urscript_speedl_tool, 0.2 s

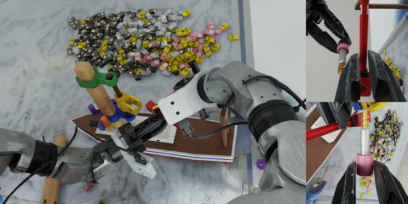R -56 519 376, -55 69 46, -33 -69 64, 19. L -97 552 340, 86 0 51, 0 100 -1, 8. Camera 717, -17 81 56, 98 21 0

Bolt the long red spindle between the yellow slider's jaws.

speedl(in_tool([0.000, -0.001, 0.002, 0.00, 0.00, 0.00]), a=5) # right
rq_move(255) # right
speedl(in_tool([0.003, -0.002, 0.000, 0.00, 0.00, 0.00]), a=5) # left
rq_move(255) # left
